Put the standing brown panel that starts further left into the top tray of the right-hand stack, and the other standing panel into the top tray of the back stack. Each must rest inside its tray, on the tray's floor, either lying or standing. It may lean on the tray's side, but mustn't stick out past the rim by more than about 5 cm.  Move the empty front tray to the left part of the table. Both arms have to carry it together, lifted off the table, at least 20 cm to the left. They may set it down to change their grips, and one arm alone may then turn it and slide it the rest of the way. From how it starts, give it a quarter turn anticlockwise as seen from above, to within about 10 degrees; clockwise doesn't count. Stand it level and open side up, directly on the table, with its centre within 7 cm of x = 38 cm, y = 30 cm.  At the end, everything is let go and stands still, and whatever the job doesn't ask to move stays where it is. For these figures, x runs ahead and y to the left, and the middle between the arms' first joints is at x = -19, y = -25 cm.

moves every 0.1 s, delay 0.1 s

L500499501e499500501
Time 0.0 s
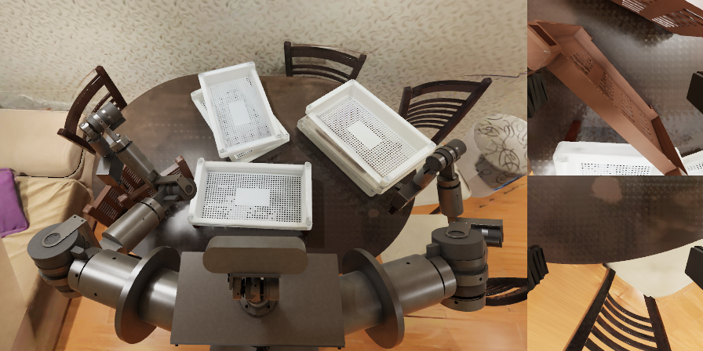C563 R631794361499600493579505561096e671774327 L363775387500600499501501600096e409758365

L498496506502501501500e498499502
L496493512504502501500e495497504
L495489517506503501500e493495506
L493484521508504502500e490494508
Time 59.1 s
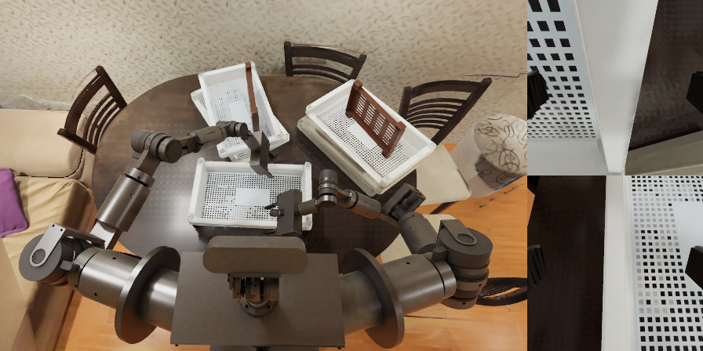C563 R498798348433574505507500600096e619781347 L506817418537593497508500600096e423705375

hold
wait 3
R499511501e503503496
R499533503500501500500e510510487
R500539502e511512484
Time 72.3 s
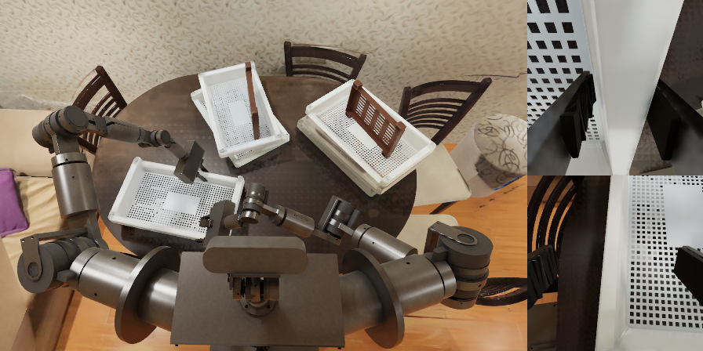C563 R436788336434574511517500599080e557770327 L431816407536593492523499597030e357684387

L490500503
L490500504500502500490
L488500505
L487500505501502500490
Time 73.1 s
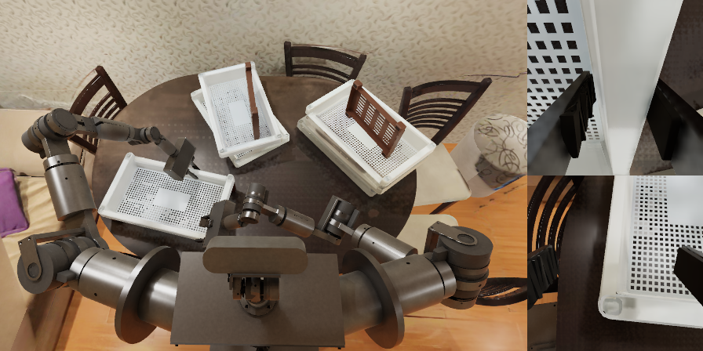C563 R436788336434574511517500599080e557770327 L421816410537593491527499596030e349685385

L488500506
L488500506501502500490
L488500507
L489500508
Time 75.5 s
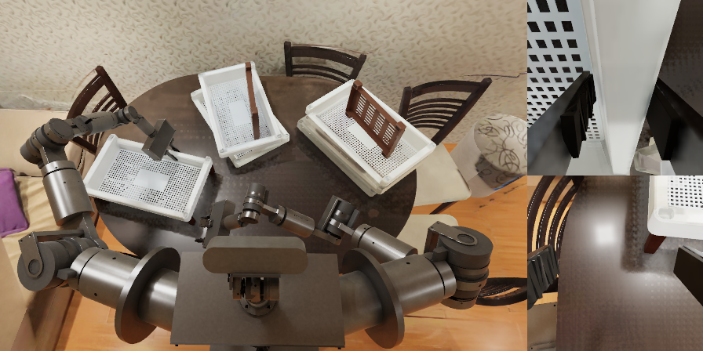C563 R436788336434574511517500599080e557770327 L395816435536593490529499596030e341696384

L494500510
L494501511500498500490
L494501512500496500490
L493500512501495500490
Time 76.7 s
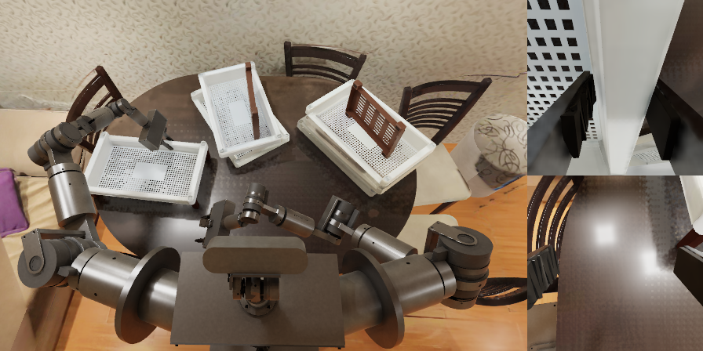C563 R436788336434574511517500599080e557770327 L388816450537593497511499599030e344702385

L490500510500492500490
L491500510500492500490
L490501509500491500490
L488501508500491500490
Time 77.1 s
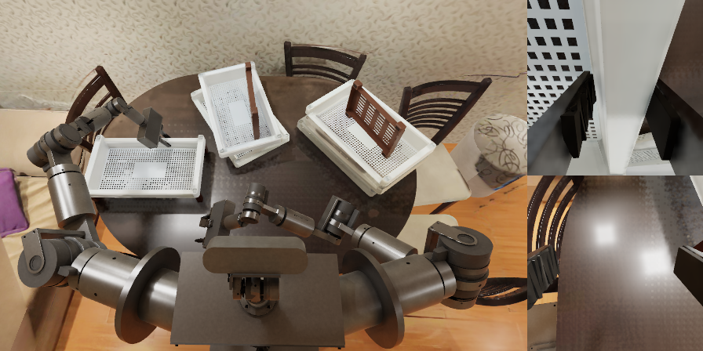C563 R436788336434574511517500599080e557770327 L384816454537593502499499600030e342703385

L488500507500491500490
L488500508500490500490
L493500505500494500490
L492500504500494500490
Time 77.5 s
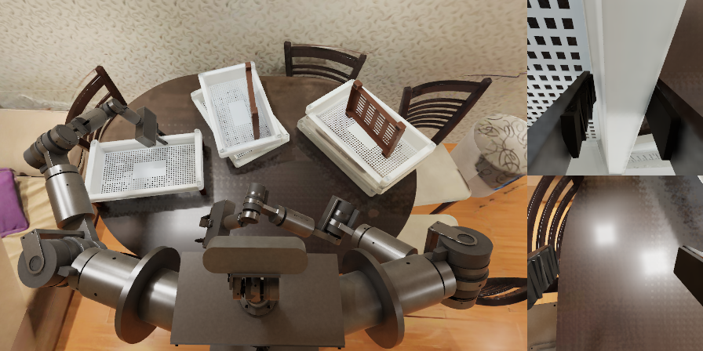C563 R436788336434574511517500599080e557770327 L379816457537593506487499599030e340703384

L488500505500491500490
L487500505500490500490
L489500504500492500490
L488500504500492500490
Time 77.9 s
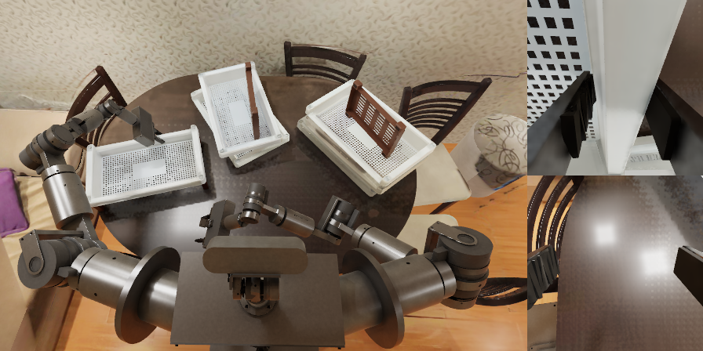C563 R436788336434574511517500599080e557770327 L374816459536593511475499597030e338702383

L487500503500491500490
L486500503500490500490
L489500503500492500490
L489500502500493500490
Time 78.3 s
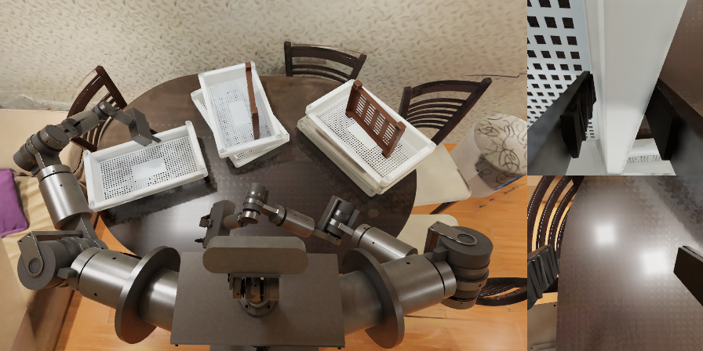C563 R436788336434574511517500599080e557770327 L369816461534593515463499593030e334701382

L487500501500491500490
L486500501500490500490
L486499501500490500490
L486500500500490500490
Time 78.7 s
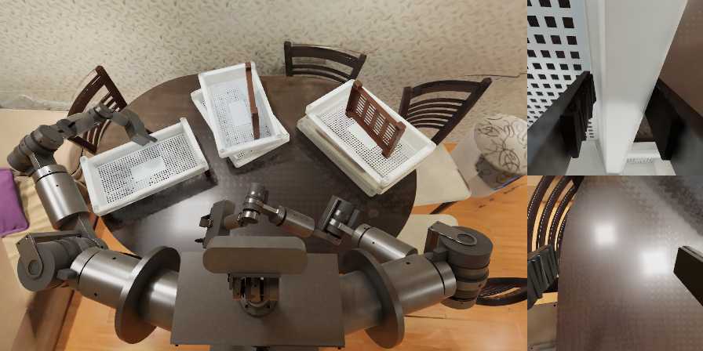C563 R436788336434574511517500599080e557770327 L364816462532593520451499587030e331699381

L487500500500491500490
L486500499500491500490
L488500499500492500490
L489499499500492500490
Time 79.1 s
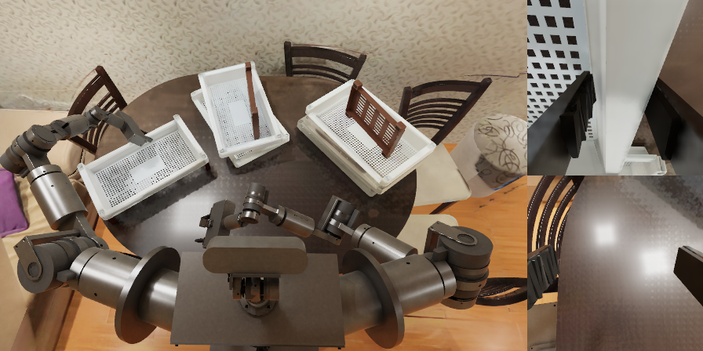C563 R436788336434574511517500599080e557770327 L358816462529593524440499580030e328696379

L487499499500491500490
L486500498500490500490
L487500498500490500490
L487499497500491500490
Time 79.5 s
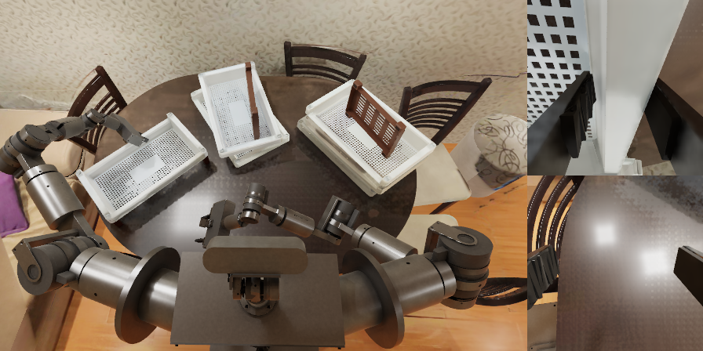C563 R436788336434574511517500599080e557770327 L352816461526593527430499571030e325694378

L487500497500491500490
L487500497500490500490
L491500497500493500490
L491499497500493500490
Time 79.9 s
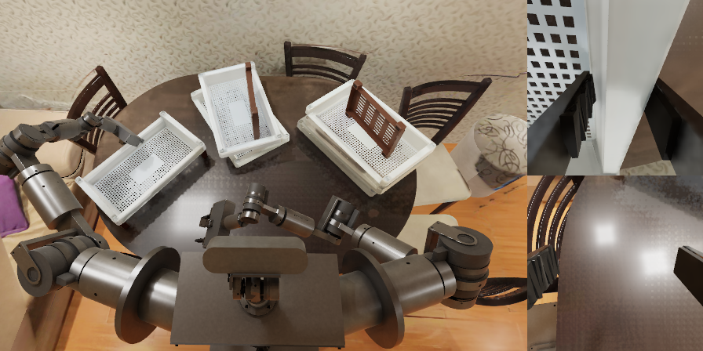C563 R436788336434574511517500599080e557770327 L347816460522593530421498561030e323691377

L488500496500491500490
L487500495500490500490
L491500496500492500490
L491499496500492500490
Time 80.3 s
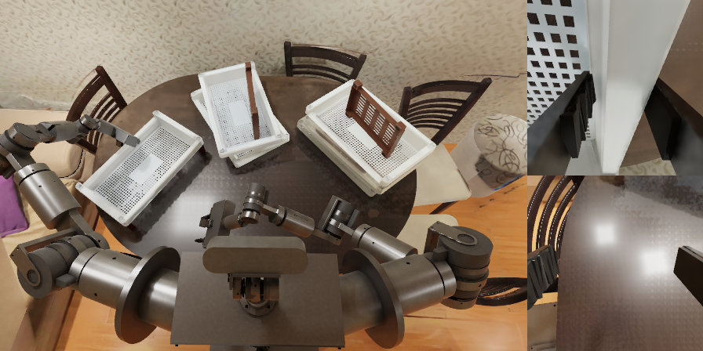C563 R436788336434574511517500599080e557770327 L342816458518593533414498551030e322688376

L488500495500490500490
L488500494500490500490
L491499495500493500490
L492499495500492500490
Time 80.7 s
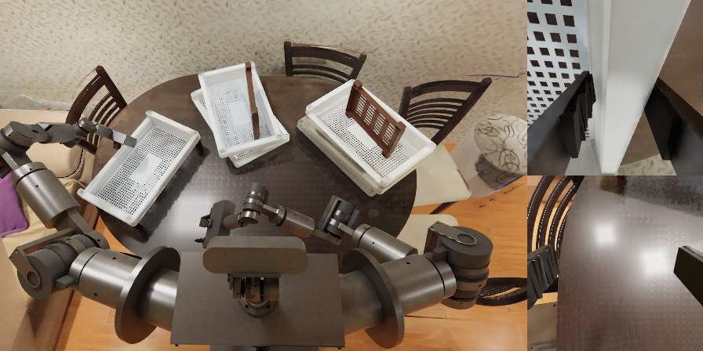C563 R436788336434574511517500599080e557770327 L337816456513593535408498539031e321686375

L491500494500490500490
L490500494501491500490
L491500494501492500490
L495500496500495500490
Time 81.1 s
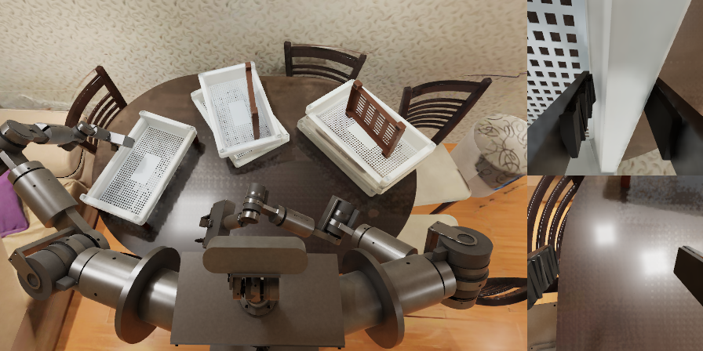C563 R436788336434574511517500599080e557770327 L333816454508593537404498528031e321683374

L496499497500495500490
L495499495500493500490
L495500495500493499490
L495500496500495500490
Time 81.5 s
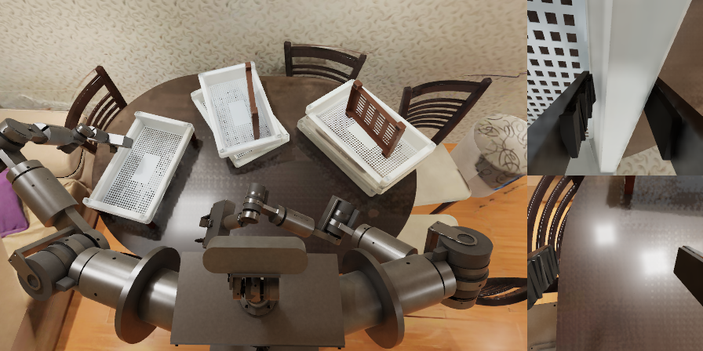C563 R436788336434574511517500599080e557770327 L331816452505593537402498518031e322681374

L495500496500495500490
L496500496500495500490
L497500497500495500490
L497499497500496500490
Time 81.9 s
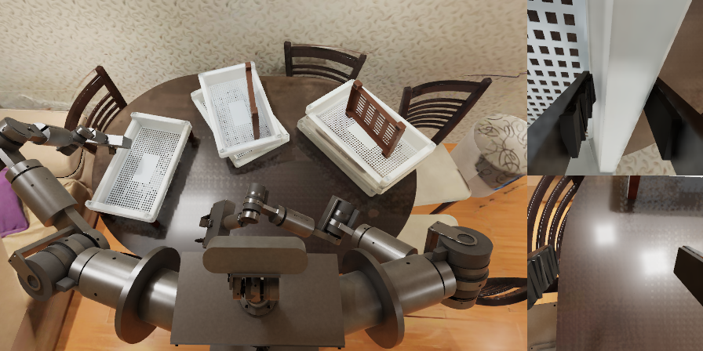C563 R436788336434574511517500599080e557770327 L329816450503593537401498511031e322680374

L497499497500496500490
L498500497500496500490
L498500497500497500490
L498500498500497500490
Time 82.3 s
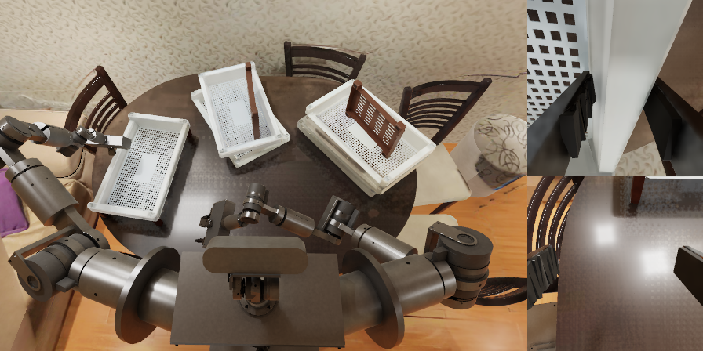C563 R436788336434574511517500599080e557770327 L328816449501593537400498507031e323679374

L498500498
L498500498500497500490
L498500498
hold
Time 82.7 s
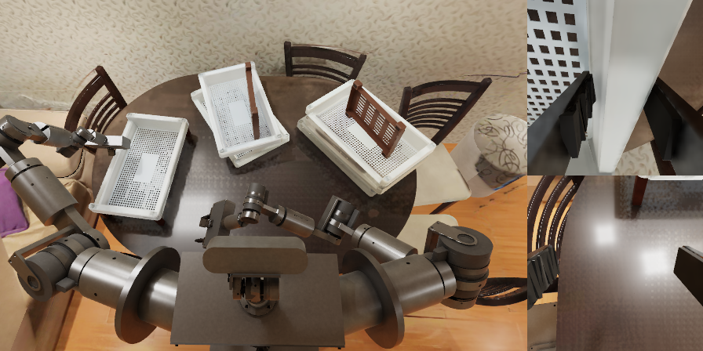C563 R436788336434574511517500599080e557770327 L327816448500593537400498504031e323678374

L499501500501499499490
L499502500
L499502500500500499490
hold
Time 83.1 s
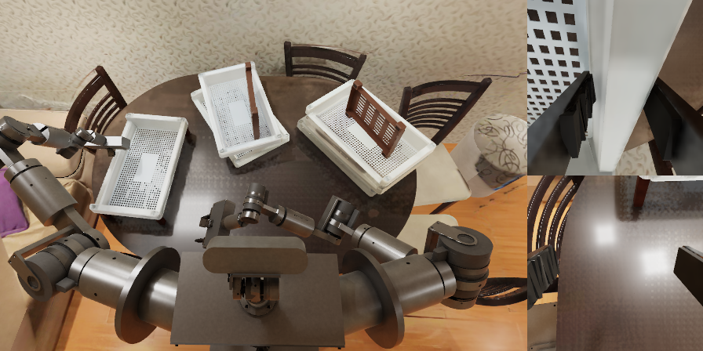C563 R436788336434574511517500599080e557770327 L327817448501593537400500503030e322679374

L500501500500500499514
L500502500500499499513
L499501500500499500524
L500500500500500500515
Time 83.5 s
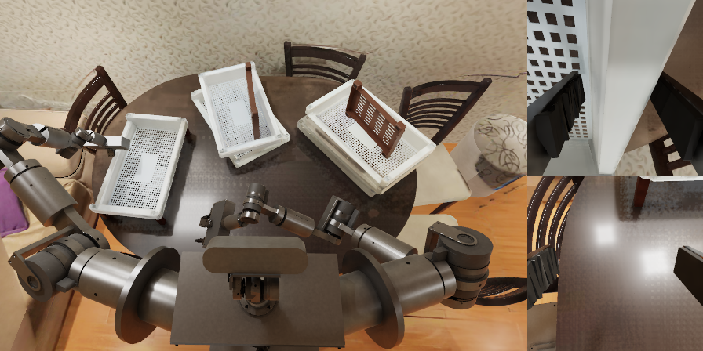C563 R436788336434574511517500599080e557770327 L327817448501593537400500502050e321679374

L500500500500500500505
hold
hold
hold
L500499500500500500520
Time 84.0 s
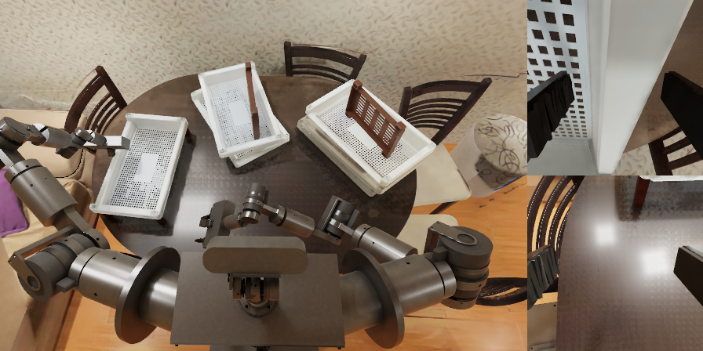C563 R436788336434574511517500599080e557770327 L327817448501593537400500502060e322679374

L500497500500500500520
L500498500500500500505
hold
hold
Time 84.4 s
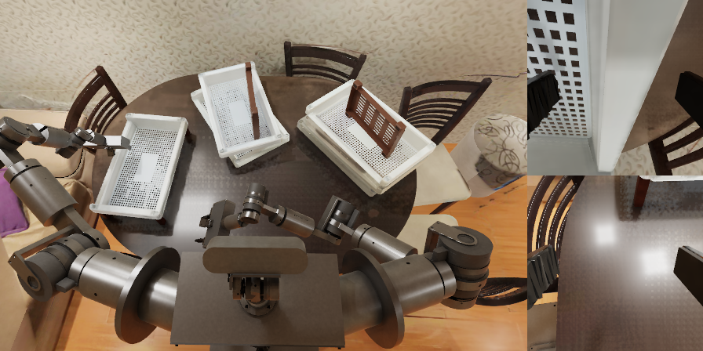C563 R436788336434574511517500599080e557770327 L327817448501593537400500502080e322677373

hold
L502478501e504481497
L502437501e513446488
L498429501e514441484
L497463501e507470490
L499493501
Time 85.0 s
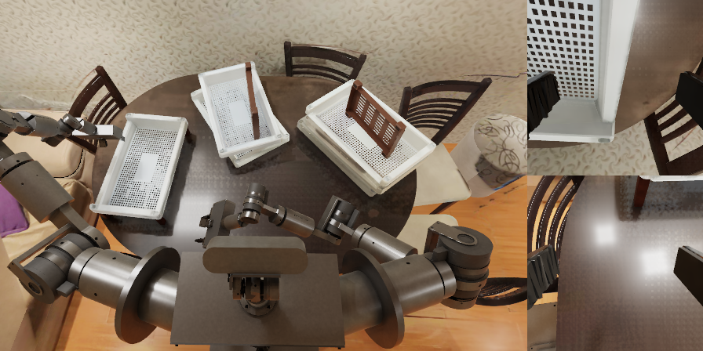C563 R436788336434574511517500599080e557770327 L327796448501593537400500502080e325662369

hold
hold
hold
hold
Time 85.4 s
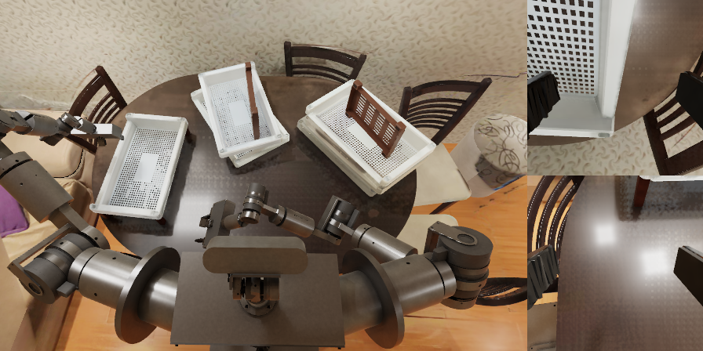C563 R436788336434574511517500599080e557770327 L327795448501593537400500502080e326661369

hold
hold
hold
hold
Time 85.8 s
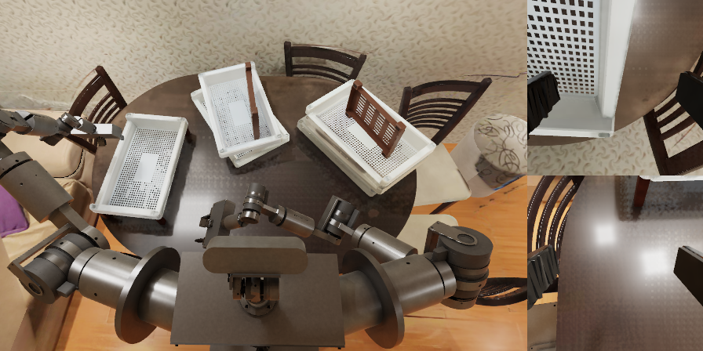C563 R436788336434574511517500599080e557770327 L327795448501593537400500502080e326661369

hold
hold
hold
hold
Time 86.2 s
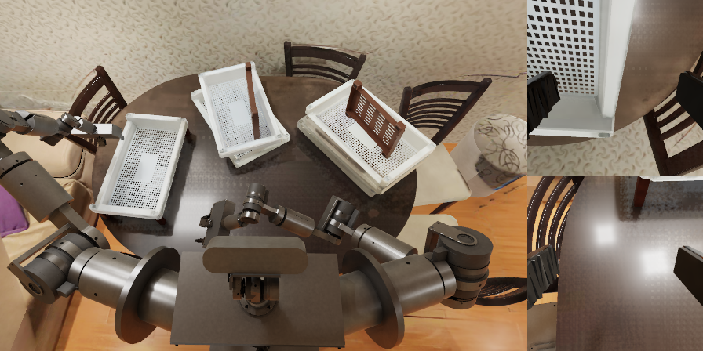C563 R436788336434574511517500599080e557770327 L327795448501593537400500502080e326661369

done
